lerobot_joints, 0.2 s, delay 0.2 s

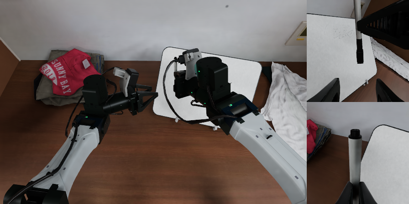R joints 27 92 82 -18 -1 9, 439 -17 302, 77 42 -47, 40 -90 -15, 9. L joints -7 88 56 13 56 -10, 391 68 272, 43 -89 -16, -77 -46 44, 39. Camera 50 54 811, 49 1 -87, 1 -100 0
{"right_j1.pos": 26.9, "right_j2.pos": 92.4, "right_j3.pos": 81.9, "right_j4.pos": -17.8, "right_j5.pos": -1.0, "right_j6.pos": 9.0, "right_grip.pos": 9, "left_j1.pos": -6.8, "left_j2.pos": 87.8, "left_j3.pos": 56.0, "left_j4.pos": 12.9, "left_j5.pos": 56.3, "left_j6.pos": -10.1, "left_grip.pos": 41}

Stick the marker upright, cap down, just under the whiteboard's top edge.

{"right_j1.pos": 21.0, "right_j2.pos": 92.2, "right_j3.pos": 83.9, "right_j4.pos": -23.6, "right_j5.pos": 0.7, "right_j6.pos": 9.8, "right_grip.pos": 4, "left_j1.pos": -3.1, "left_j2.pos": 84.5, "left_j3.pos": 54.4, "left_j4.pos": 10.2, "left_j5.pos": 60.8, "left_j6.pos": -8.1, "left_grip.pos": 42}
